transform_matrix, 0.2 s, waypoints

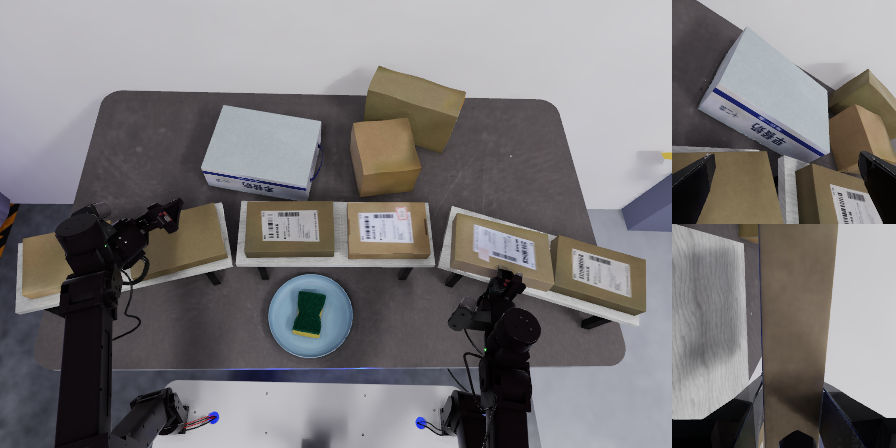R 275 -365 221, 94 -22 -26, 26 -7 96, 29. L 374 308 258, 84 -36 -41, -1 -76 65, 91. Camera -13 0 1041, 42 -4 -91, 0 -100 4
right matrix: 0.232 0.256 0.938 0.275 0.973 -0.065 -0.223 -0.365 0.004 0.964 -0.264 0.221; gripper: 0.029
left matrix: 0.543 -0.005 0.840 0.374 0.543 -0.761 -0.356 0.308 0.641 0.649 -0.410 0.258; gripper: 0.091

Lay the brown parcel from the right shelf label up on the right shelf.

right matrix: 0.294 0.226 0.929 0.273 0.956 -0.071 -0.286 -0.377 0.001 0.972 -0.237 0.214; gripper: 0.017
left matrix: 0.563 0.130 0.816 0.375 0.433 -0.888 -0.157 0.381 0.704 0.442 -0.556 0.233; gripper: 0.092
